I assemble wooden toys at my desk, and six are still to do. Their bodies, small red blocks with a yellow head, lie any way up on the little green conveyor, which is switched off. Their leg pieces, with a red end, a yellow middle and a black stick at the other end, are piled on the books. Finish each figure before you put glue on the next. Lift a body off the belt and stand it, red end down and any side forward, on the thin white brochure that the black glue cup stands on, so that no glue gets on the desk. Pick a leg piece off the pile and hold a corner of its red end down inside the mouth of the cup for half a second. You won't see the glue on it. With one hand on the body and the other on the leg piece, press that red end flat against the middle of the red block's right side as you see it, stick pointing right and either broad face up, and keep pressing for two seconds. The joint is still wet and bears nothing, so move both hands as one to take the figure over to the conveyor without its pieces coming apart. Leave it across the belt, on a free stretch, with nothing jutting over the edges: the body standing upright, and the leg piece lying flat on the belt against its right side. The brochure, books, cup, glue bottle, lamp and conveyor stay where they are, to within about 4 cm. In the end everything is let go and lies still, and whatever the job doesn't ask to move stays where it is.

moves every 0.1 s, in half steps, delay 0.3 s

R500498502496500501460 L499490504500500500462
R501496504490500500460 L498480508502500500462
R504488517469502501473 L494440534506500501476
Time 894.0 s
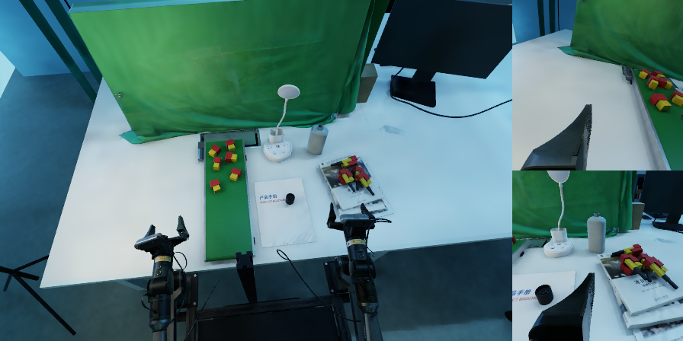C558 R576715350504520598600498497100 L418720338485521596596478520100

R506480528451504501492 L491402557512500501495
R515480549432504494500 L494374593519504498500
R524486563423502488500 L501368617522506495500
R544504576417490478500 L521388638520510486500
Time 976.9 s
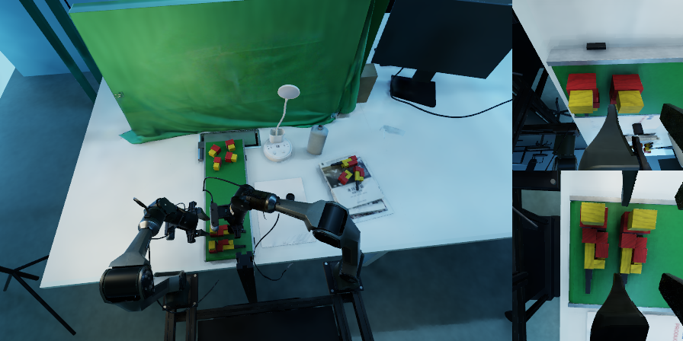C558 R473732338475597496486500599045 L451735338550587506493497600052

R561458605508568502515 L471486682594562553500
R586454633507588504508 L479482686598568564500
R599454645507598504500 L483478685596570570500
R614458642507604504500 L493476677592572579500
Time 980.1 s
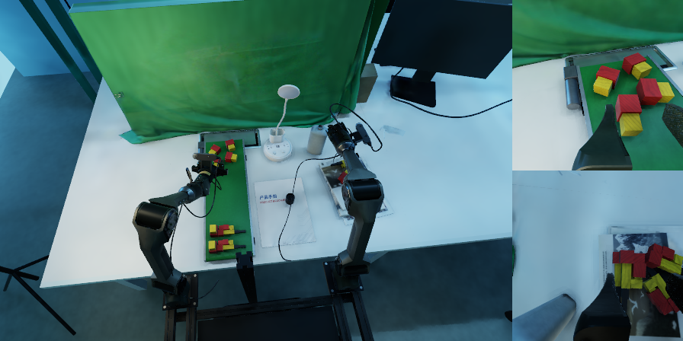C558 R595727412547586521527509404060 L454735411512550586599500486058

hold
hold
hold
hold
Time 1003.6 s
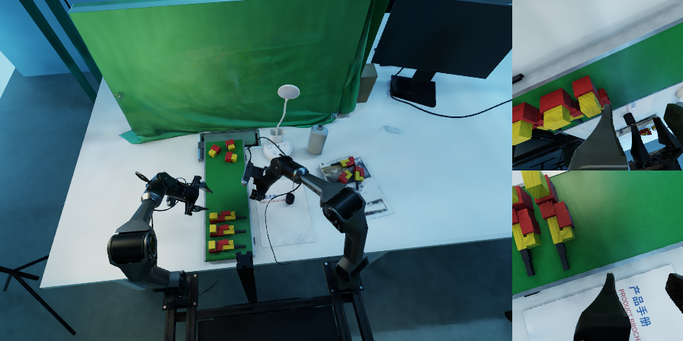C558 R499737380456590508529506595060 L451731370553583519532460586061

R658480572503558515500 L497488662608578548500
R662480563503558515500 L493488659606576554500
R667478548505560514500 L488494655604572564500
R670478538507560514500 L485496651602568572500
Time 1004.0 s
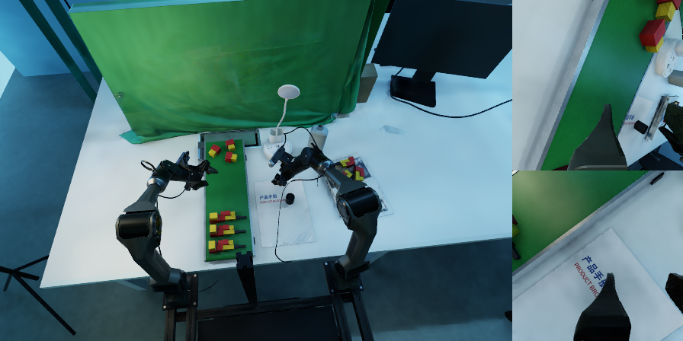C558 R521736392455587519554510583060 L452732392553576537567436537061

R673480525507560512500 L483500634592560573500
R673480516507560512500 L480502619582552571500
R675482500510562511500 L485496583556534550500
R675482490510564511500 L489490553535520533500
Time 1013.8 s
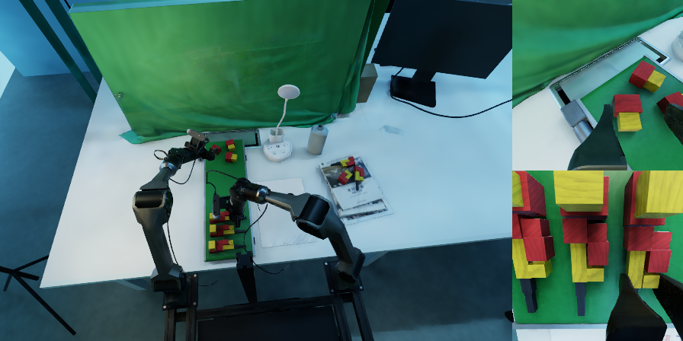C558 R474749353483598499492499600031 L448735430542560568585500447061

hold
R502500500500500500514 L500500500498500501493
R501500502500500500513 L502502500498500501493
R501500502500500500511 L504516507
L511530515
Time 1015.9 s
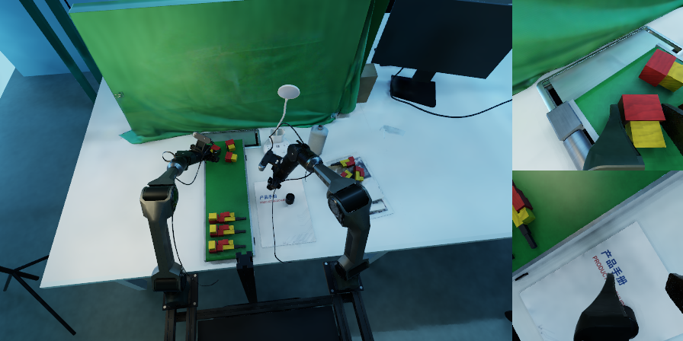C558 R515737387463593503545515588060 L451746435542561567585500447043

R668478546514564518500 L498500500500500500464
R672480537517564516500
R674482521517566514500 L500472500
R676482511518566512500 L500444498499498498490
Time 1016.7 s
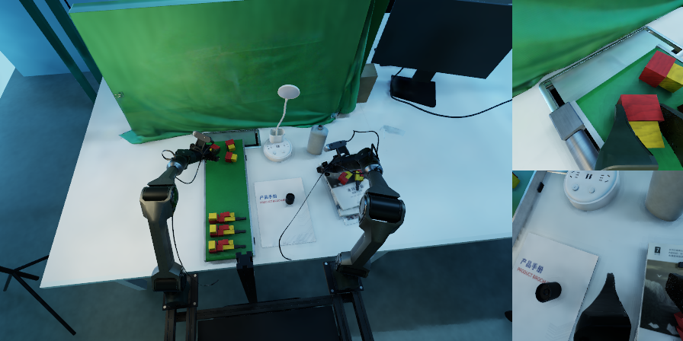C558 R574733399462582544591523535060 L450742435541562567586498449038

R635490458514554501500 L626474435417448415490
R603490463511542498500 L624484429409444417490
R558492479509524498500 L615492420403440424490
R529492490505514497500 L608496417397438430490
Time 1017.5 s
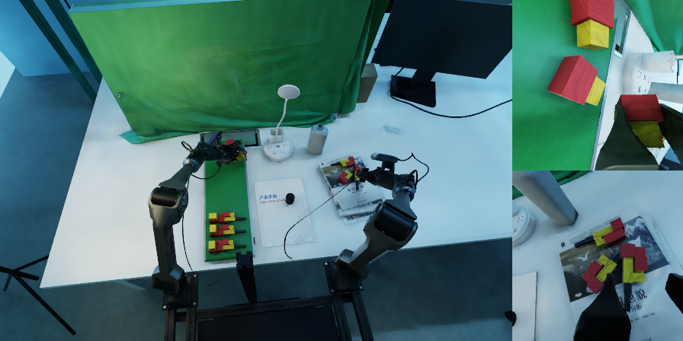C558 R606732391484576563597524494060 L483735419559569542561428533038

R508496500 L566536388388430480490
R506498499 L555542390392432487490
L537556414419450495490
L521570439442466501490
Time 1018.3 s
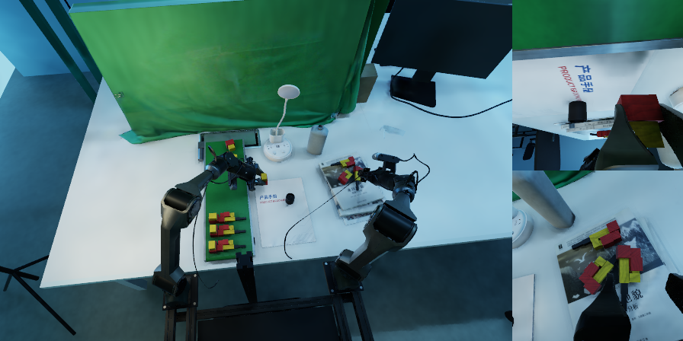C558 R607731390487575564597523493060 L504746392562578508493495600038

L499520496
L497516495
L495512495
L495510495
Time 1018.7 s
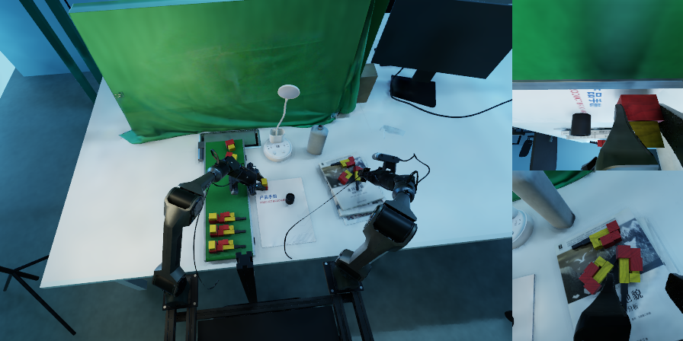C558 R607731391487575565597523492060 L505752390561579506491500600038

L495510495
L495508495
L495508495
L497504497
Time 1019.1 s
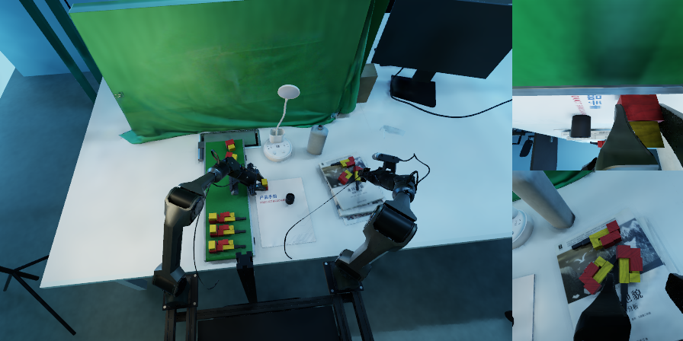C558 R608731391487575565597523492060 L505753390561579506492500600038

hold
hold
hold
R498504501500498500487
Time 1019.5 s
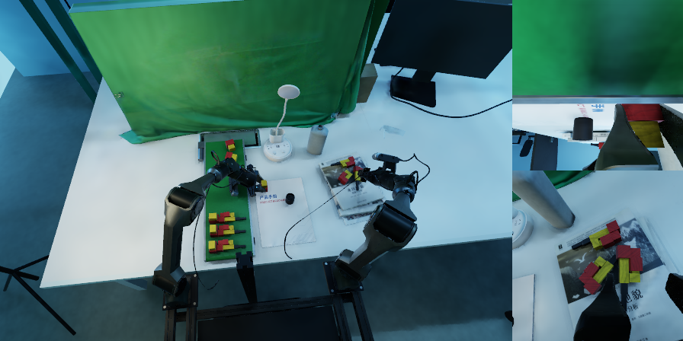C558 R608731391487575565597523492060 L505754389561579505492500600038

R497510503500498500487
R496524509500498500493
R497538514
R495558521
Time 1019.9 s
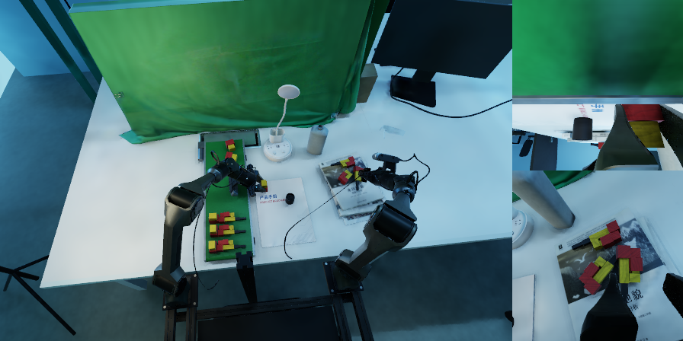C558 R607731391487575565597524492051 L504754389561579505491501600038

R492572527
R490568526
R493560523
R494538515
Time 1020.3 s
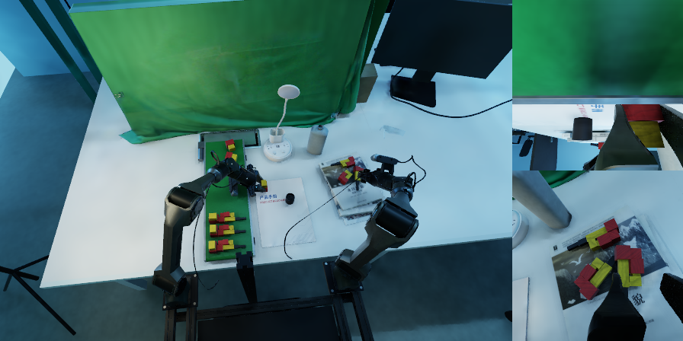C558 R608736393487575565597524492048 L504754389561579505491501600038

R494524509
R493514504
R491510502
R492508500
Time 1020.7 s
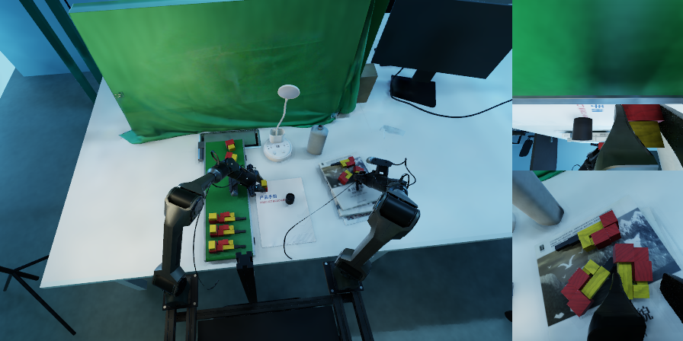C558 R608744396488575565597523491048 L504754389561579505491501600038

R492508500
R492508500
R494508501
R496506499
hold
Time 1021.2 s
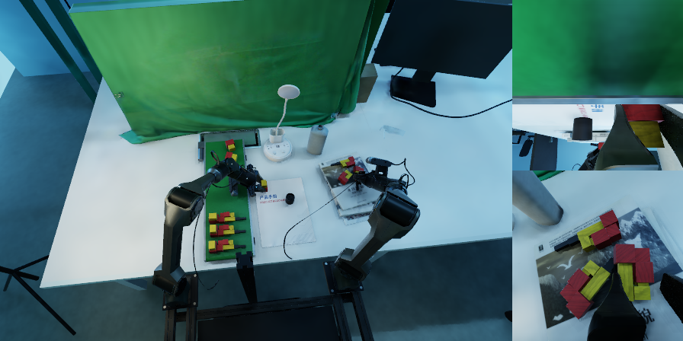C558 R607745396488575565597523491048 L504754389561579505491501600038

hold
R500500500500500500460
R500500502500500500460
R500500500500500500466
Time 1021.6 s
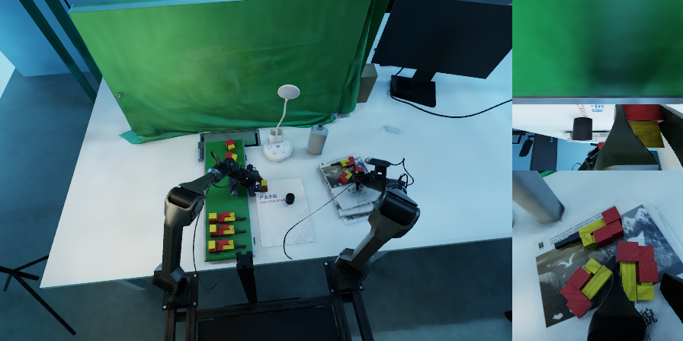C558 R607746396487575565597523492048 L504754389561579505491501600038

R500500500500500500466
R500500500500500500466
hold
hold
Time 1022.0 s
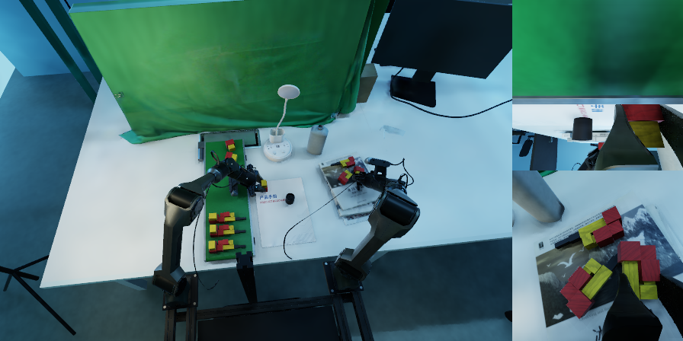C558 R607746396487575565597523492035 L504754389561579505491501600038

hold
R500498500
R498472500
R496444501
R469424503498480489490
R438412508498460481490
R390444503494426464490
R357476495491402453490
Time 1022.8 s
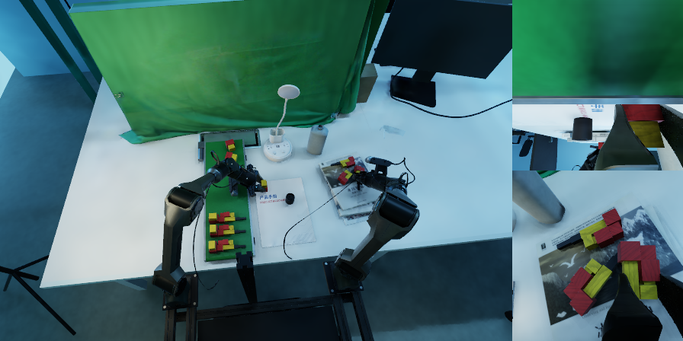C558 R606743396487576564597523492035 L504754389561579505491501600038

R344500483491386442490
R346506474496380439490
R360502467501378436490
R371498463505378437490
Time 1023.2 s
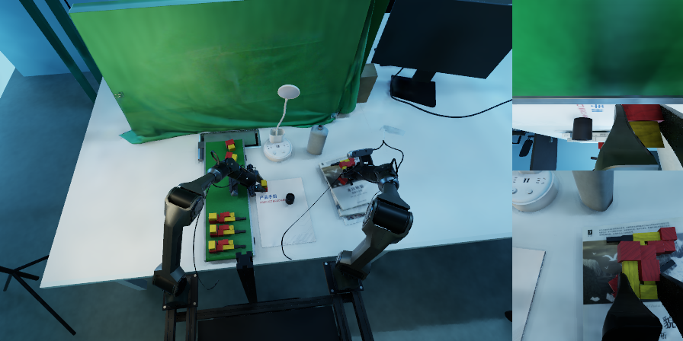C558 R588736396478582553595505532035 L504754389561579505491500600038

R382492460511378437490
R390488460513378437490
R399484460517378438490
R404478461521380439490
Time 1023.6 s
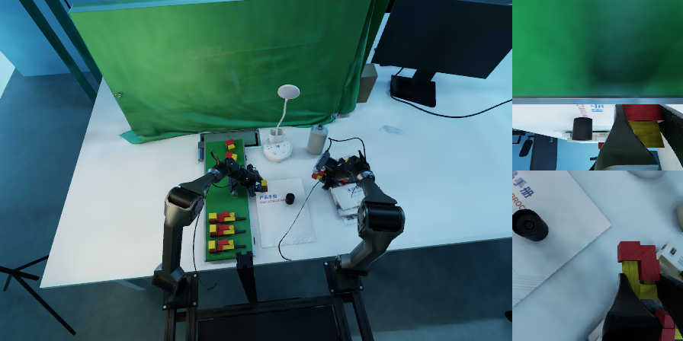C558 R563739391475591534549481585035 L504754389561579505491500600038

R414472463524384440490
R420468465526388442490
R443470478523416456490
R464472487520442470490
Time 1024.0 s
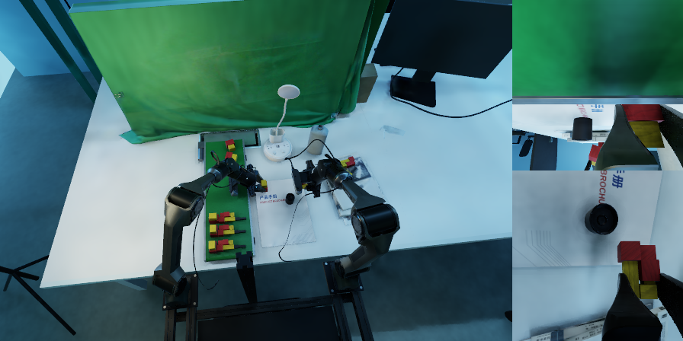C558 R544738383484595526474470592035 L504754389561579505491500600038

R486478499512472484490
R497482503508488494490
R503484507505496497490
R504484507
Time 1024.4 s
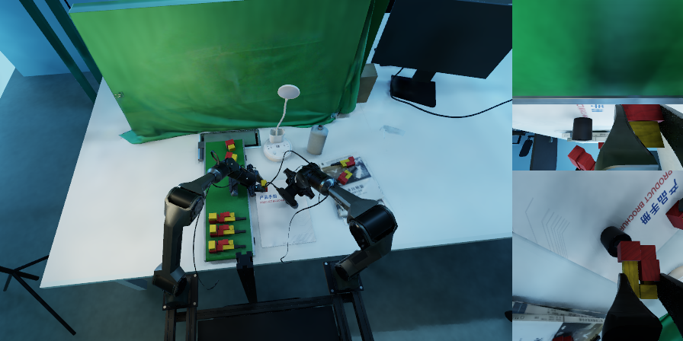C558 R534736378492595530430474566035 L504754389561579505491500600038

R504484507
R505486505
R503488505
R501492502
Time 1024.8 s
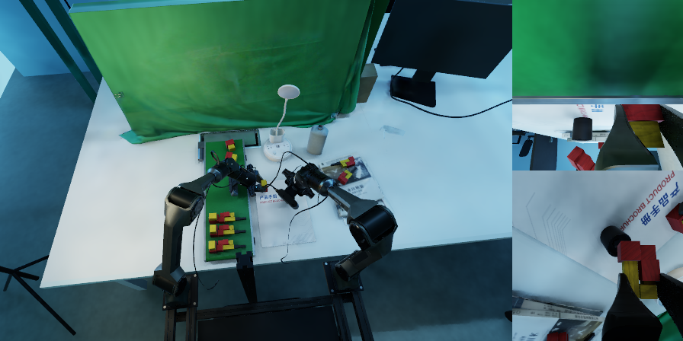C558 R534736378493595531427474563035 L504754389561579505491500600038

R501496502
hold
hold
hold
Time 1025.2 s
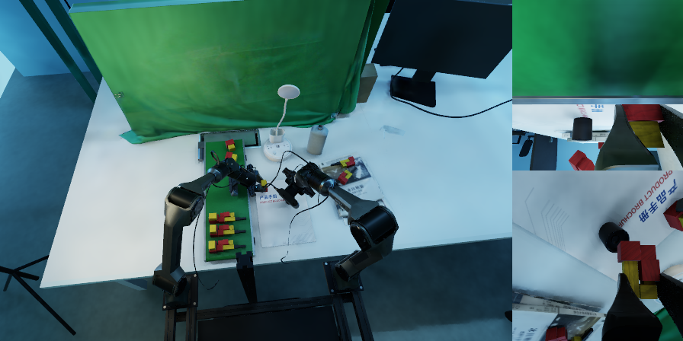C558 R534734378493594532427473563035 L504754389561579505491500600038

R500504502501500504490
R501508502502500509490 L500502500
R501518502502500509490 L498502500502498500490
R500528502503502507490
R498534501
R498538501
R498532501
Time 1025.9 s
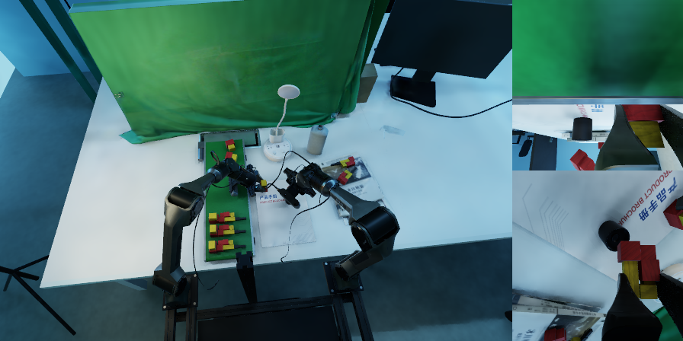C558 R535735379491594533427471562035 L504754389561579505491500600038

R498526500
R500518500
R500516500
R500514500
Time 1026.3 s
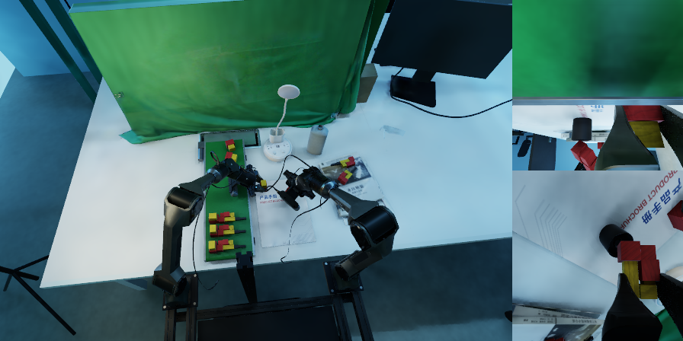C558 R534738379490593534427469561035 L504754389561579506490500600038

R500514500
R500512500
R500508500
hold
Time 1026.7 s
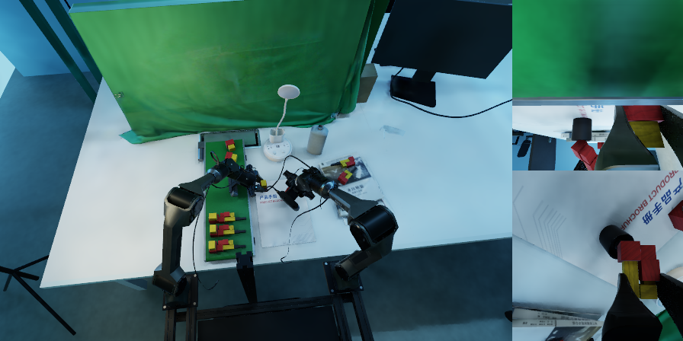C558 R534739379490593534428469562035 L504754389561579506490500600038

hold
R502502499
R502500499
R502478499
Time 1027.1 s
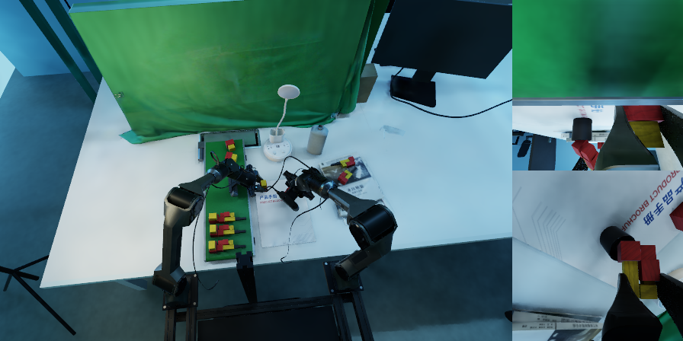C558 R534740379490593534428469562035 L504754389561579506490500600038

R502456499
R494452509492510506490
R485452519490518516490
R467476535468542540490
R452504548449560558490
R445534551430570570490 L500498502
R442550546421570574490 L500494500
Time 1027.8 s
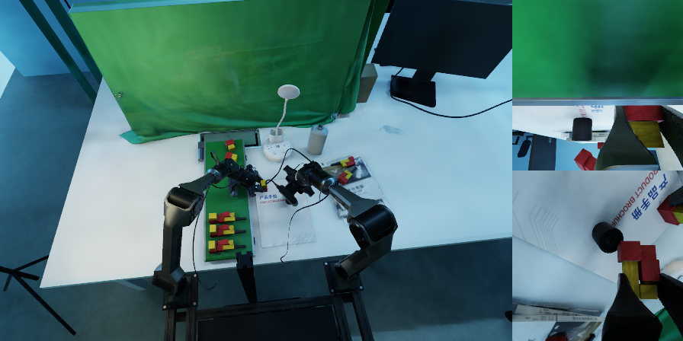C558 R533735382488594531434469569035 L504754389561579506490500600038

R449558531432554560490 L500494500
R457558518448540547490 L500494500
R466548506470520530490 L500492500
R470540503488508518490 L500494500
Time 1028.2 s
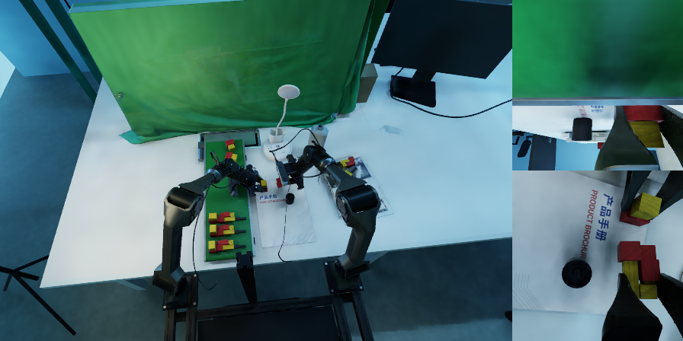C558 R526743391463593507477483596035 L504754389561579506490500600038

R479518501498500510490 L500494500
R485506503503498505490 L500494500
R488496499 L500494500
R488492497 L501494502
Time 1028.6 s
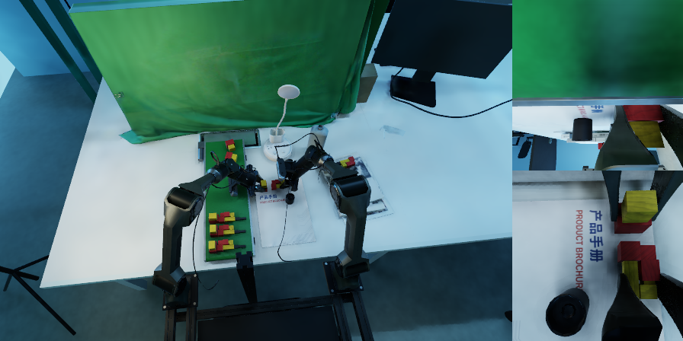C558 R522754392450587497493499600035 L504754389561579506491499600038

R490492498 L501494502
R490492498 L501496502
R490492498 L501496502
R492492498 L501496502
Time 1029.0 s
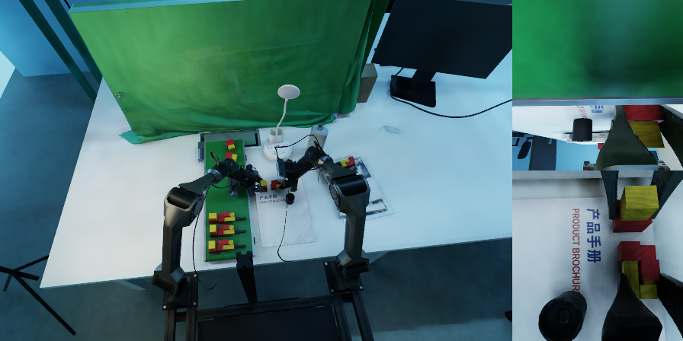C558 R522754392450587498494499600035 L504754389560579506490499600038

R492494498 L501496502
R494494499 L501496502
R498494500
R500496500
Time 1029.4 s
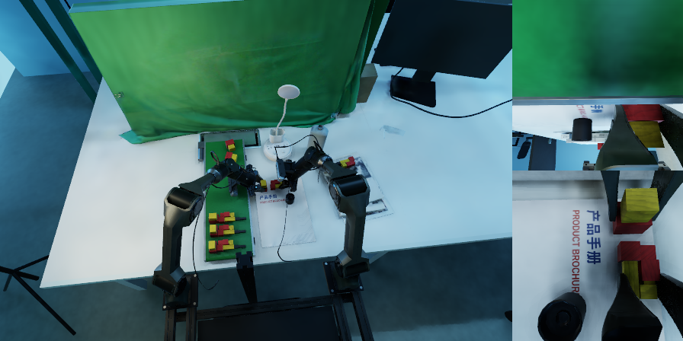C558 R522754393449586498493498600035 L504754389560579506490499600038

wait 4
R496498501498500501490 L500502500
R491498502 L500504500
R485498501 L500510500
R480500499 L500514500498500501490
R476502496498498501490 L500514500
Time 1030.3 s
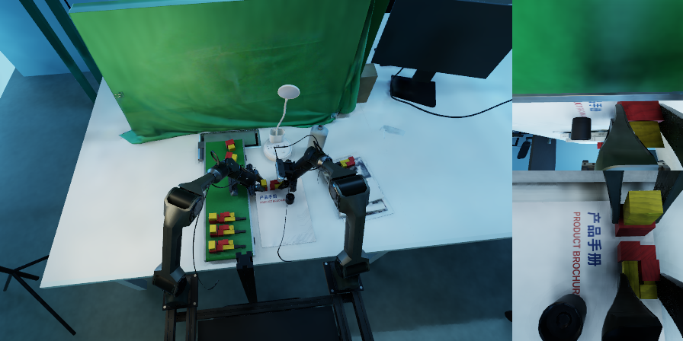C558 R521754392449586498492498600035 L504753390561579507490499600038

R475502494 L500514500
R481502495 L503516497498502500490
R483504494496500501490 L508518494
R484504496 L512516493
